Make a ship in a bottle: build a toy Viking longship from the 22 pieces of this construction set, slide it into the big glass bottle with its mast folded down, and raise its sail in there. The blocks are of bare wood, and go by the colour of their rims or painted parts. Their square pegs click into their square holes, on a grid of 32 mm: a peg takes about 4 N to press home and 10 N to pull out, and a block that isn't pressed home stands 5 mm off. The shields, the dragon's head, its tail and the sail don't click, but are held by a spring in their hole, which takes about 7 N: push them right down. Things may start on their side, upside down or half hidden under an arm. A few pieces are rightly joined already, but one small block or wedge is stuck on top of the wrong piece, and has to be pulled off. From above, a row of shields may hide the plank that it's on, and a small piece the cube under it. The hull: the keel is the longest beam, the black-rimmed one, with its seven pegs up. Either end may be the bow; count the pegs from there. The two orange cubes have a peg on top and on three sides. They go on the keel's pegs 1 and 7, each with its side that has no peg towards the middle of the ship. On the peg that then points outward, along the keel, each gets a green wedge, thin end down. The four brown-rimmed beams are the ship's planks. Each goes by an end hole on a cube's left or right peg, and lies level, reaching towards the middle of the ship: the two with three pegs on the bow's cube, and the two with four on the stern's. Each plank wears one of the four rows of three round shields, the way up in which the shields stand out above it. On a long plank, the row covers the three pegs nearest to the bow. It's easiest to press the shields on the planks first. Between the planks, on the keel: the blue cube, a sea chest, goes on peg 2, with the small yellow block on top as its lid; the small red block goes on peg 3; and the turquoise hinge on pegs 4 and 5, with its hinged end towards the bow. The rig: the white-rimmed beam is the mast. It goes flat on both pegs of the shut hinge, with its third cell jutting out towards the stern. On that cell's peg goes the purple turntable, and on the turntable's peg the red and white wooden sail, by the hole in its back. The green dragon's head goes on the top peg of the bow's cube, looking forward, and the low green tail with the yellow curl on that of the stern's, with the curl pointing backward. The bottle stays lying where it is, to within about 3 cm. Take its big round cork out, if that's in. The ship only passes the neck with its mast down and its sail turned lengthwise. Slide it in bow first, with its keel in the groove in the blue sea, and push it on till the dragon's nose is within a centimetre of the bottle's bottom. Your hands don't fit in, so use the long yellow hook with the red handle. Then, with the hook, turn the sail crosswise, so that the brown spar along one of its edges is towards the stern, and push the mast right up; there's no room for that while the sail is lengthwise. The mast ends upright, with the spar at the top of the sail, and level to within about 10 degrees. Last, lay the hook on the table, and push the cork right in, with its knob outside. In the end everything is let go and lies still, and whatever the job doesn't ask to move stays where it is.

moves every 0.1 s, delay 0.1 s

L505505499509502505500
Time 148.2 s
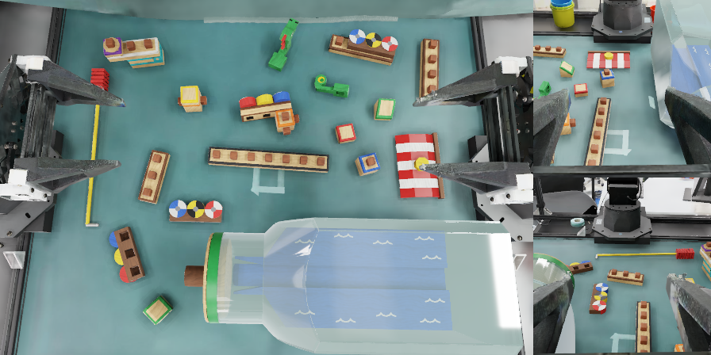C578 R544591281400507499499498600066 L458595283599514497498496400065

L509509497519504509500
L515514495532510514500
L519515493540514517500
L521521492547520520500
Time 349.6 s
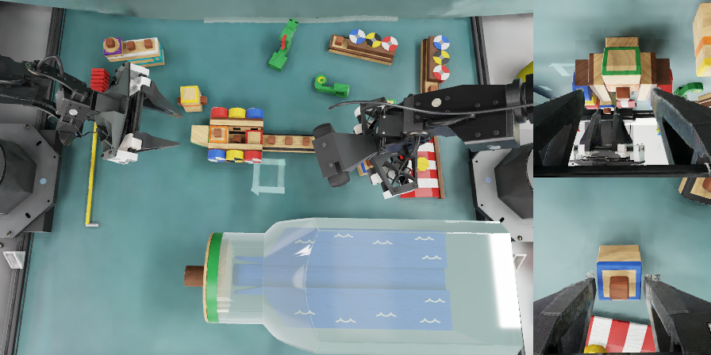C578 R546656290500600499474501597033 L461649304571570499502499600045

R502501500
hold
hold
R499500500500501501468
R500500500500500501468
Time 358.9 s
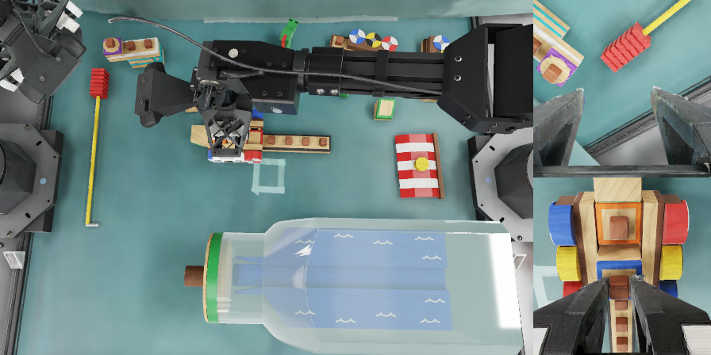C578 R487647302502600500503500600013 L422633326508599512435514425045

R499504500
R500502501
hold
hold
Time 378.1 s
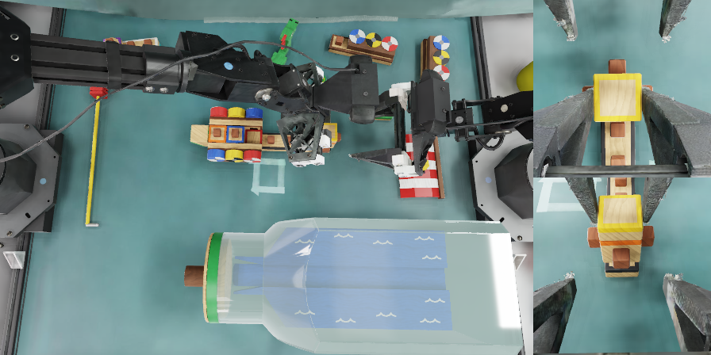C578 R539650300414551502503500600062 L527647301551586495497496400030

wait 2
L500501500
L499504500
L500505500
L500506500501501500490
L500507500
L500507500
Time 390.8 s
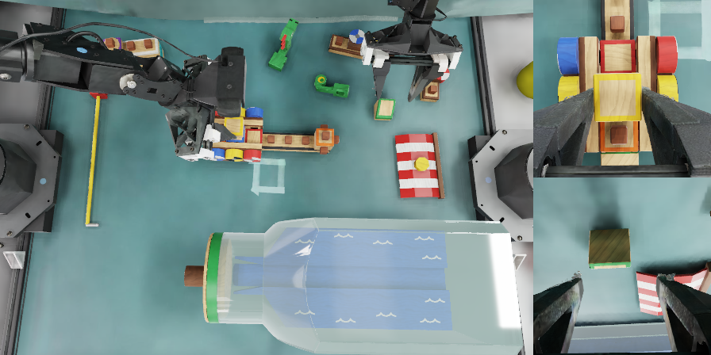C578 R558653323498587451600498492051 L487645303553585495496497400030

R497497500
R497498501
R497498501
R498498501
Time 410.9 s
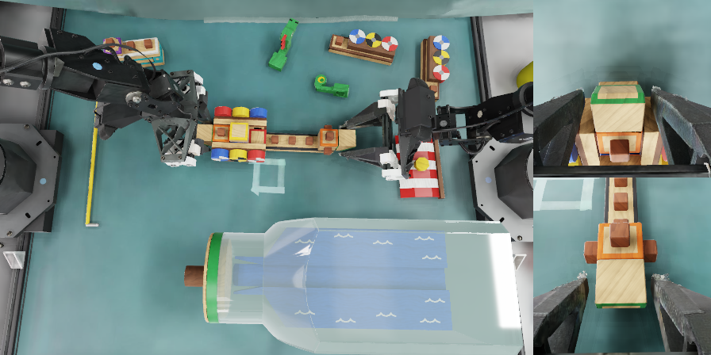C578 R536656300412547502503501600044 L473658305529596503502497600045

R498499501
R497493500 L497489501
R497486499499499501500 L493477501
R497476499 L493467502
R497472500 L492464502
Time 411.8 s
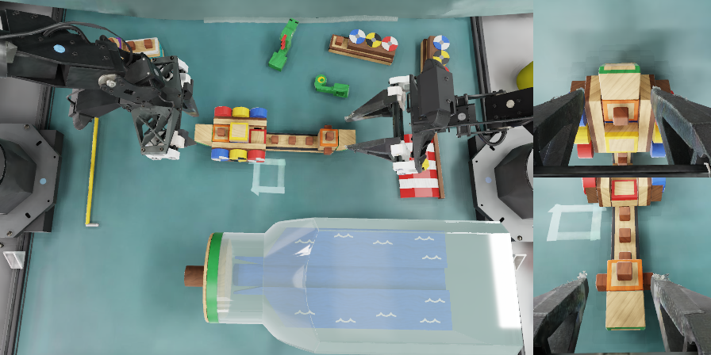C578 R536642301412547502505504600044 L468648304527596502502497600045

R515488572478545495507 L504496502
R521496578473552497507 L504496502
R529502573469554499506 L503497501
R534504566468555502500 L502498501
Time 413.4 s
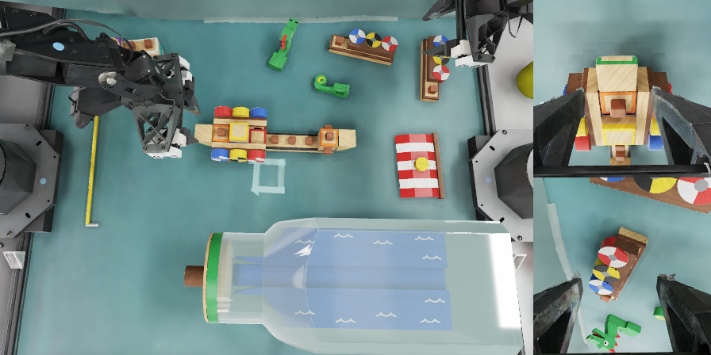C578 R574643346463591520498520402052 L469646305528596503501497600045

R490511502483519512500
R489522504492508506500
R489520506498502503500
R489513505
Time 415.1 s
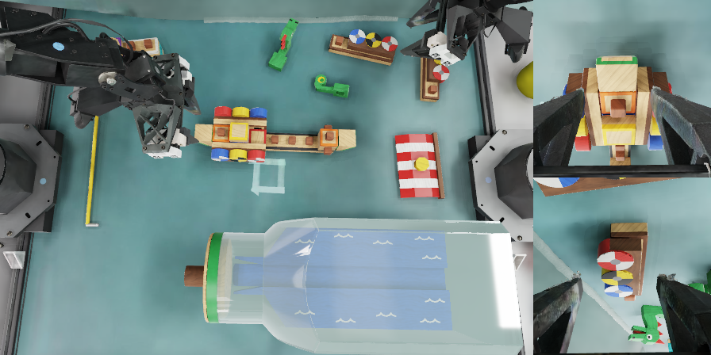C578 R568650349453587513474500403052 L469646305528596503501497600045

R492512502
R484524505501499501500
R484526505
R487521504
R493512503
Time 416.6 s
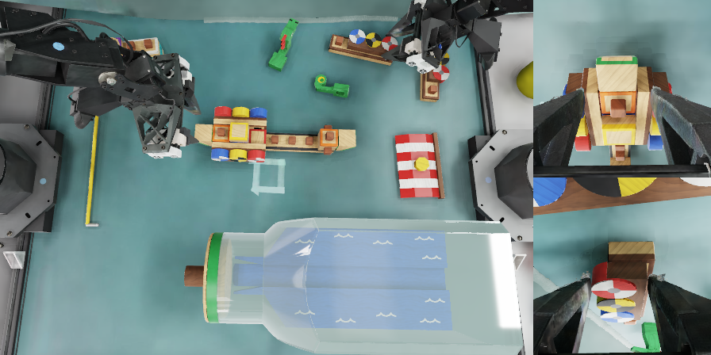C578 R562659350452587513475501403037 L469646305528596503501497600045

R500500500500500500465
R500500500500501500465
R501501500500501500465
hold
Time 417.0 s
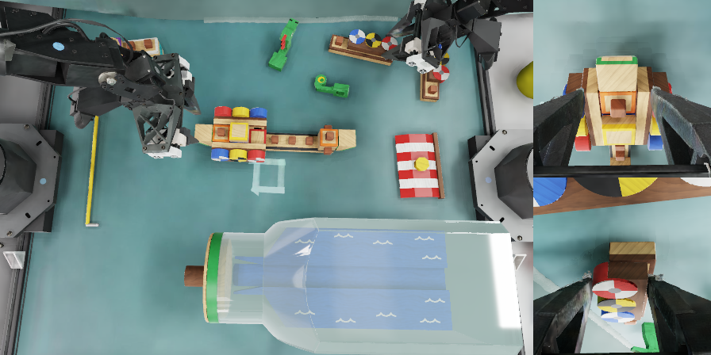C578 R562659350452587513475501403037 L469646305528596503501497600045

hold
hold
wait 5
R499486500500499500490 L491496502502508500500
R496473500500498501490 L483490503505516501500
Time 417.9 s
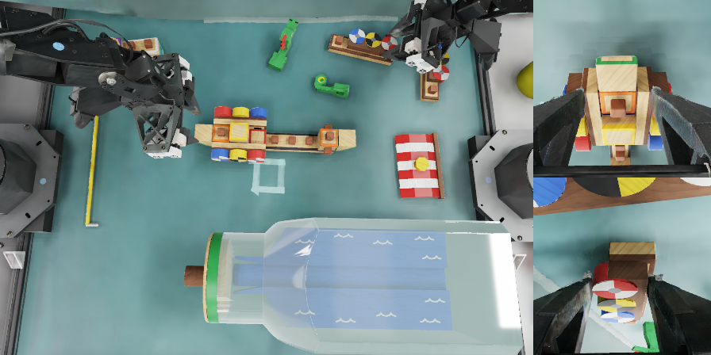C578 R562659350452587513475500403037 L469646305528596503503496600045

R481456498504491504490 L469486504509525504500
R467446497508485506490 L460484504511532505500
R451440487511477508490 L450483503513540507500
R442437480512472510490 L443483504514544509500
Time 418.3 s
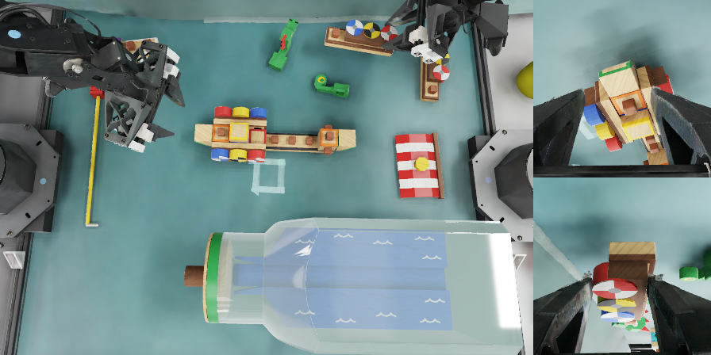C578 R554644348447584510489505401037 L458638307527596505543483589045

R439435474514469512490 L446487502512541509500
R441435469514468513490 L451491501510536509500
R445434463514469515490 L460496500508529508500
R448433459514469516490 L466499500506524507500
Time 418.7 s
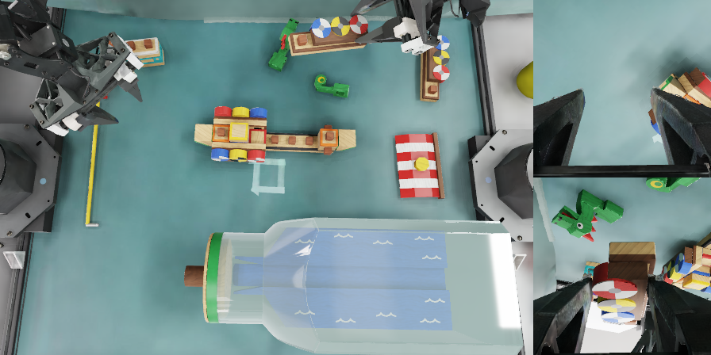C578 R534625338434575498526521406037 L442632308522597508580477556045

R452433453514469516490 L485492497507523502500
R455433448514468516490 L501485494507524497500
R459435444516465517490 L516470489512533492500
R461435440517463518490 L524458485515540489500
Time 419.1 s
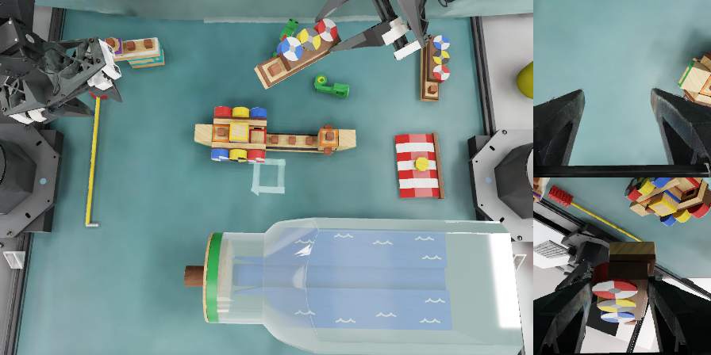C578 R521609324427566484552539424037 L440628308526596510591472532045

R460443438520458520490 L528447483522549488500
R458451436523453522490 L526444482526553489500
R455480445524450521490 L524447485531554493500
R453501454524449521490 L523452488535553497500
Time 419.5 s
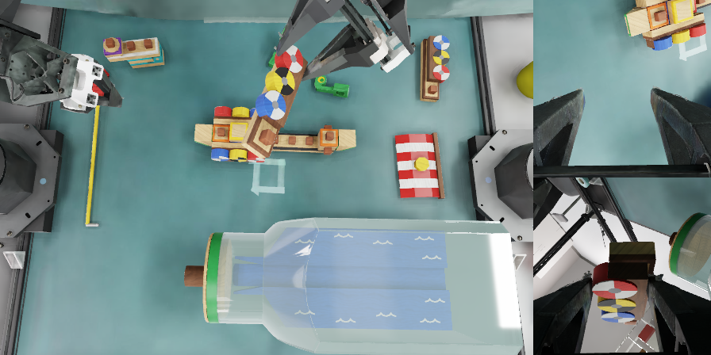C578 R504592301430557456569570481037 L449607301549586513581460457045

R456527472521454519490 L523461493538551502500
R458542484518460517490 L524466496541549505500
R466547491513467515490 L528474496542547509500
R472545494510472513490 L533479493542546512500
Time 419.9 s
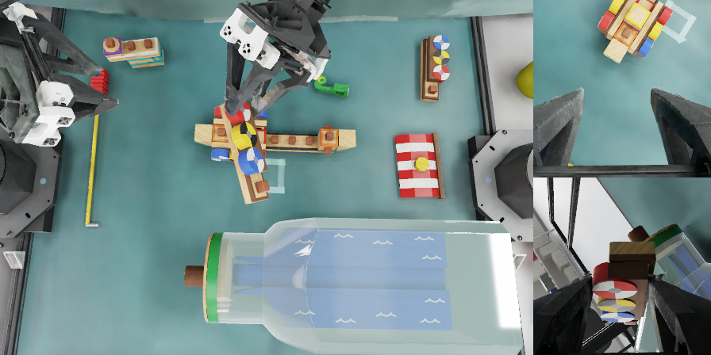C578 R491605294446557438553580528037 L455595298556581520543492410045

R479536493507477512490 L539491485540547516500
R483527493505481511490 L544500478538548519500
R489511494502489508490 L548518466534549522500
R493498495500495505490 L550533456530548525500
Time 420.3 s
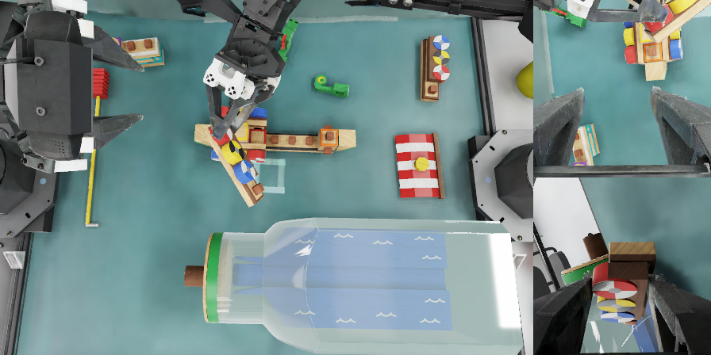C578 R485621293457558430534582547037 L467593292554580526482541411045

R494489496500498504490 L543540454524542523500
R495487496500499504490 L536541456519537521500
R496487496500499504490 L527535468513527515500
R496488496500499504490 L522532477509519511500
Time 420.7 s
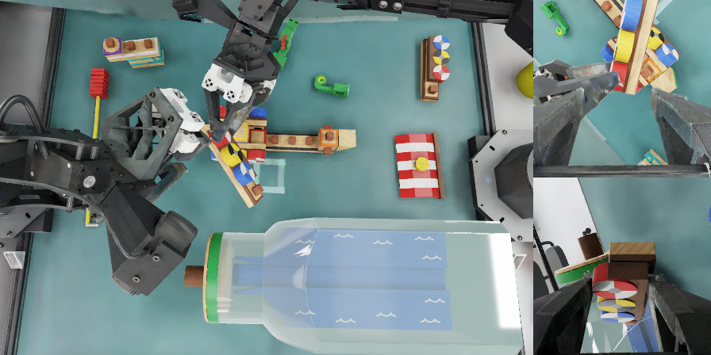C578 R484622293458557429532582547037 L479606278543586526431550447045

R496488496500499503490 L516524489505511505500
R498491497 L511517496503506502500
R499493498 L508514500502503501500
R500496500 L506514501
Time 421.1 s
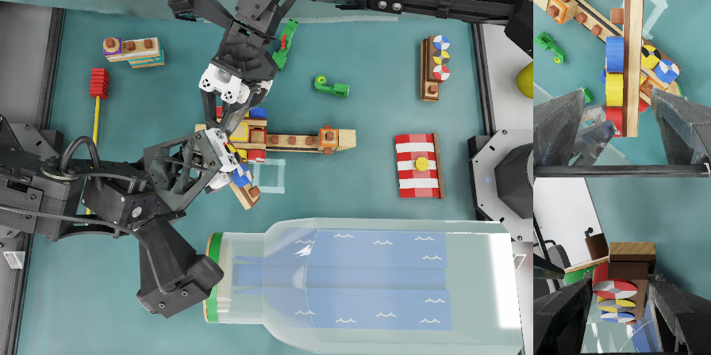C578 R483620292458556429530583547037 L484613274541588526422548459045

R500496501 L503512501
R500496501 L501510501
R500496500 L500507501
R500497501 L500506501
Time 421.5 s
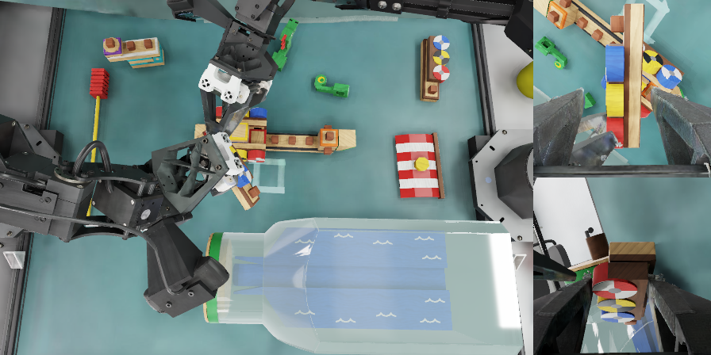C578 R483620292458556429530583547037 L485615274541587526422548461045

R500497501 L500506500
L500506500
L500505501
L500503500
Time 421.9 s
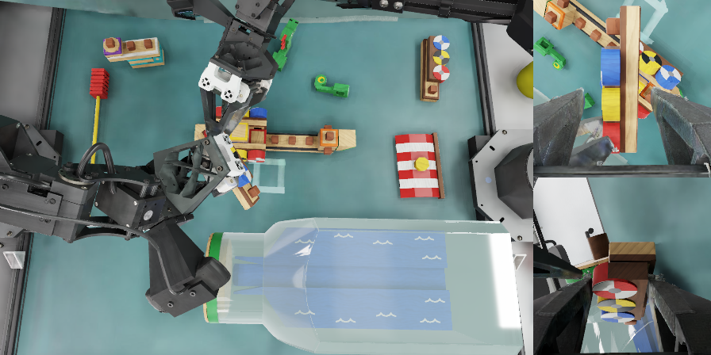C578 R483619292457556429529583548037 L485616274541588526421548461045

hold
hold
hold
L507516504500501501500
L514532508
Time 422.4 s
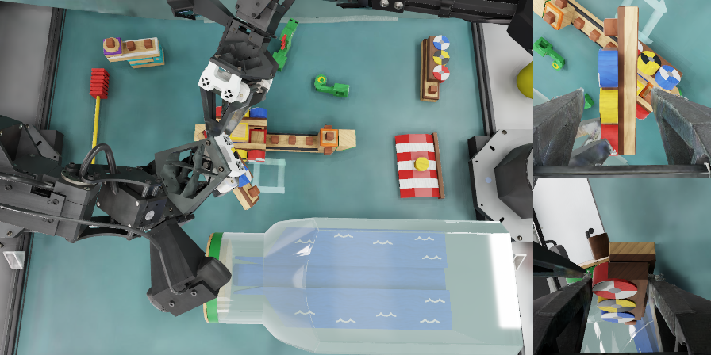C578 R483619292457556429530583547037 L486618274540588526421548461045

L514532509
L511525509
L506513503
L503506501
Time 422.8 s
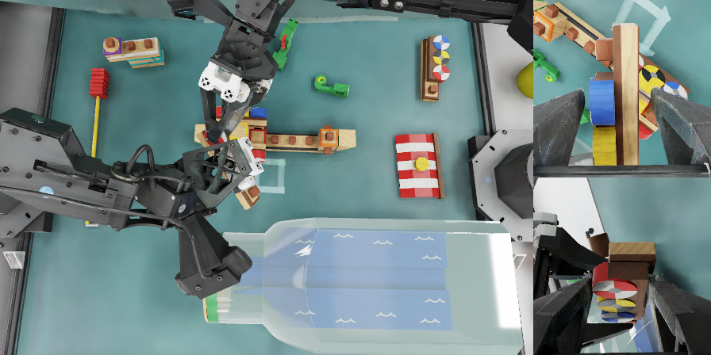C578 R483619292457556429530583547037 L490628277539588526420547463045

hold
hold
hold
hold
hold
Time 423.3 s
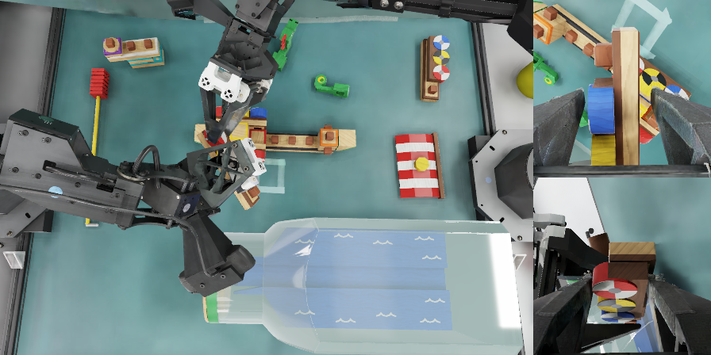C578 R483619292457556429530583547037 L490628277540588526420547463045

hold
L500500500500500500460
L500499500500500500460
L500499500500500500469
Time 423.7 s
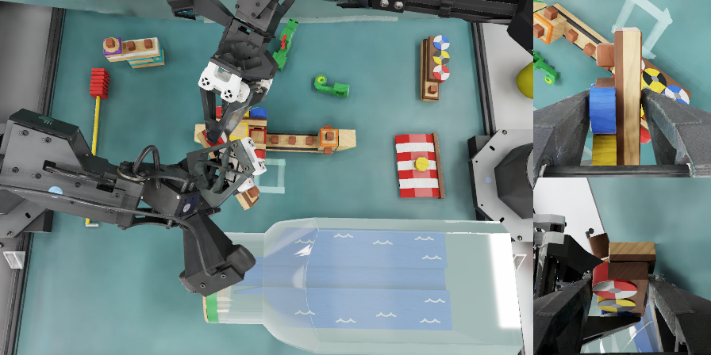C578 R483619292457556429530583547037 L491628278540588526420547462030

L499500499500500500473
L500499500500500500473
L499500500500500500473
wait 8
R500501500500500500514
R500501500500500500514
R500501500500500500512
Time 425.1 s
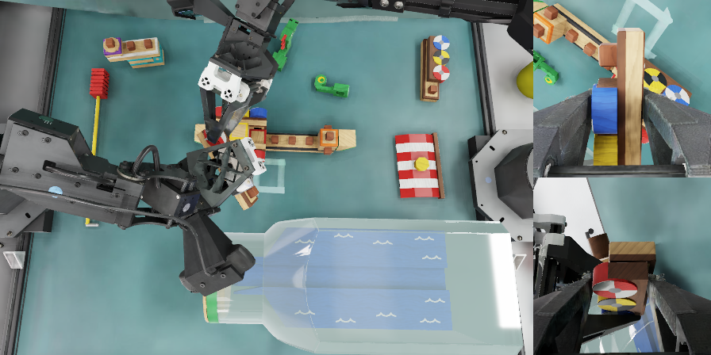C578 R483619292457556429530583548043 L490629278539588526420547462029

L502498500
L503497499
L502498499
L502498499
R505493510 L502498500
R511486520501500500500 L502498500
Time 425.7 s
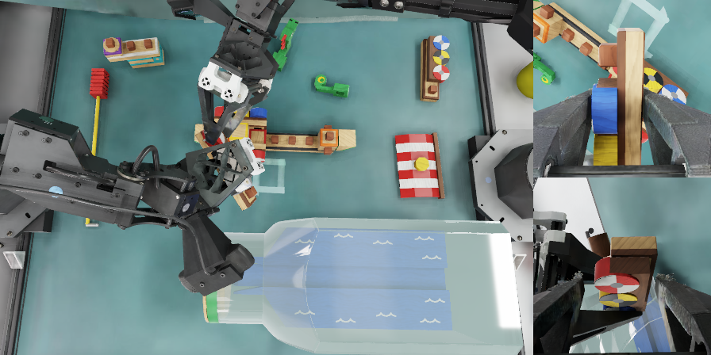C578 R483619292458556429530583547050 L490629278539588526420546462029

R522496537513498502500 L495484496
R529510550526498503500 L489472491
R538532554540493503500 L491475492
R543547555549488503500 L497486493
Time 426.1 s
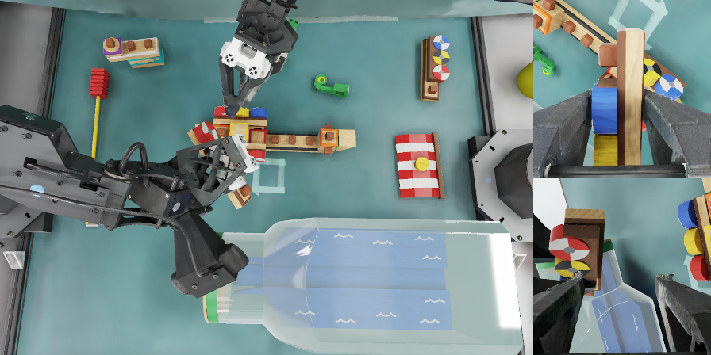C578 R491619304458568440525572564050 L488624277539588526421547461029

R548547555555480502500 L500496496
R552543558557474501500 L501497498
R551530556556468499500 L501497498
R549522553554464497500 L501497498
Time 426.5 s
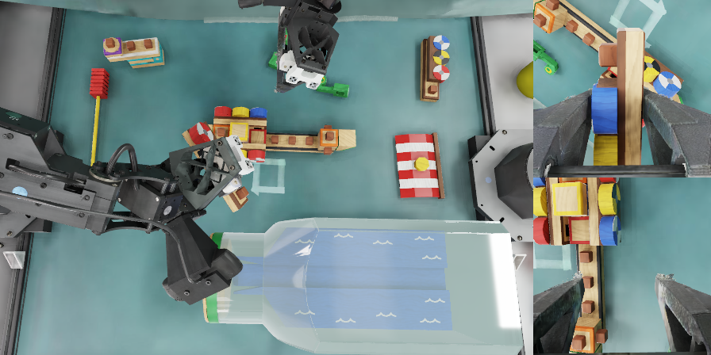C578 R508633322464592484499516599050 L487623276539588526421547461029

R544512546552460495500 L501498499
R539506539549458494500 L500499498
R533502528546455492500 L509501505497495500490
R528501519544453490500 L518505511493489501490
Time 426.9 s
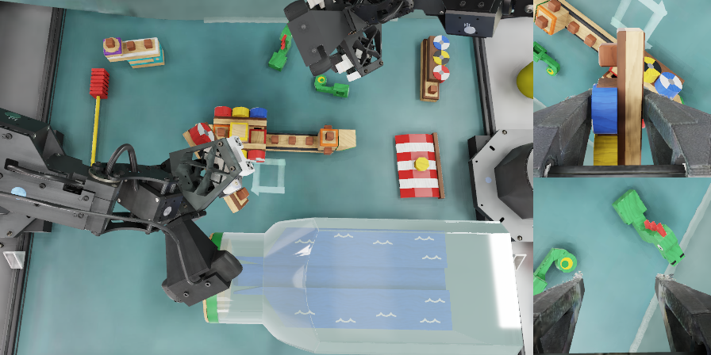C578 R523635336465590526450458576050 L488622276540588526421547461029

R522500506542451489500 L529514523489480502490
R519501496540449488500 L535522533485474503490
R517506482537447487500 L542527544482469503490
R516510472535446486500 L545531550479466502490
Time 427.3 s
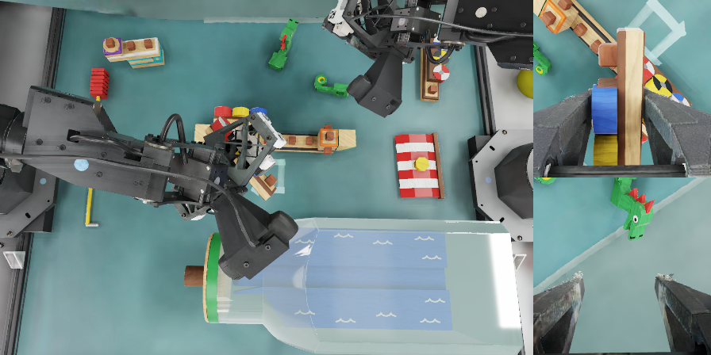C578 R533633337449573545416445494050 L500625283533592519434537435029

R517516459533445486500 L544533557479466501490
R519521451531444486500 L541534559479466501490
R525530440528443486500 L535534561479468500490
R530535433526442486500 L531534561480469499490
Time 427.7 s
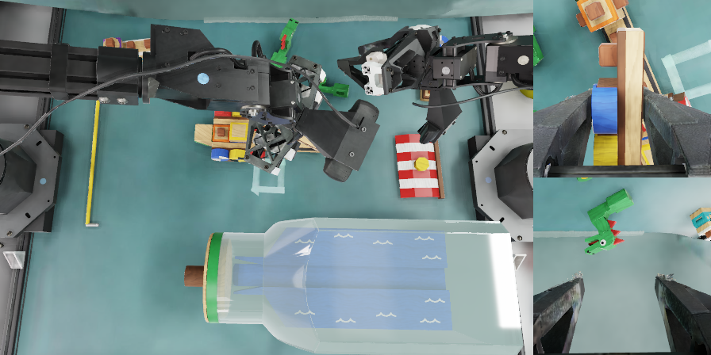C578 R538634325433566535435471430050 L515634300527596509462519410029

R531538434520449488500 L524532556483473498490
R530539439516455488500 L518530549485477497490
R520535460508472491500 L511528526489485498490
R509528479502487493500 L506528507493491499490
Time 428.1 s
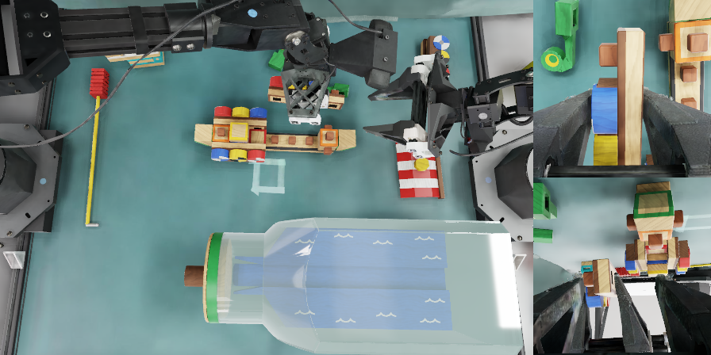C578 R546642307426566512485501401050 L523645318528596499491501400029

R502525488497495494500 L502527494497496500490
R499525490495497494500 L499527488498498502490
R499524491496498494500 L494528487498499504490
R497521492496498494500 L492528488499500505490
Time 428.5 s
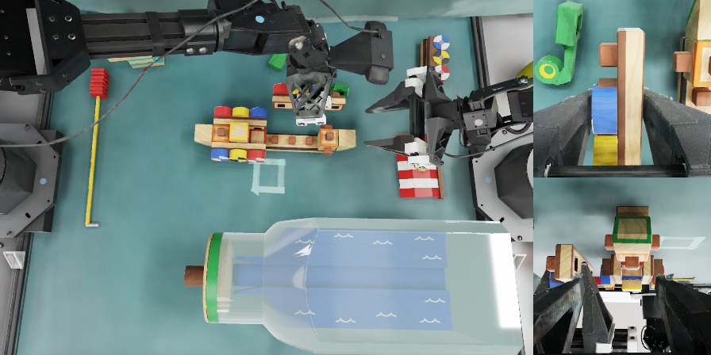C578 R546646304427568507493503400050 L525652318528596496497497400029

R498518494497499495500 L493520493499500504490
R501515496498499496500 L495512497
R503513496497499496500 L495508499
R503513496497499495500 L495507499
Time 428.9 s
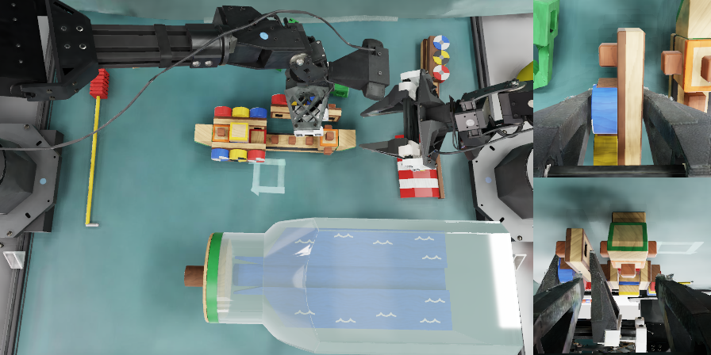C578 R544647303427568506494502400050 L524657316526597496496497400029

R504514496497499495500 L496507500
R503513497498499496500 L496507499
R502509497498500497500 L496505500
R502506498 L497502500
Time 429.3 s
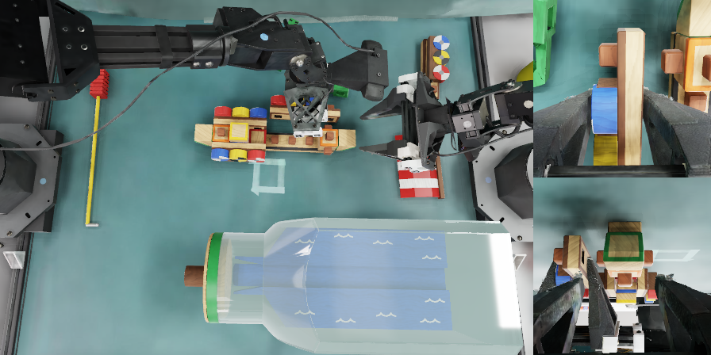C578 R545650302429571505494501400050 L523658315525597496497496400029

R501504498
R501502498
hold
hold
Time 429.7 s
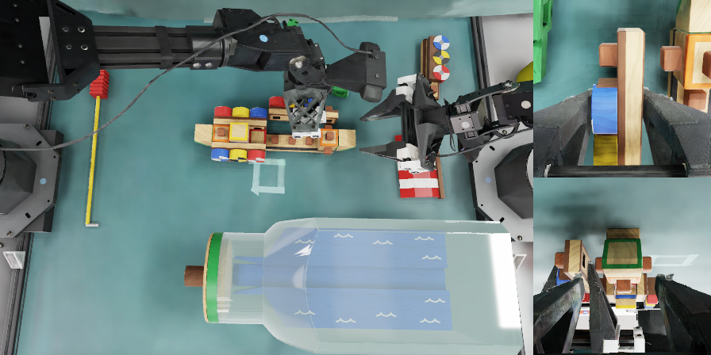C578 R545650302430571504494500400050 L523658315524597495497496400029

hold
hold
R491509499
R482518499500498500500
R479519500
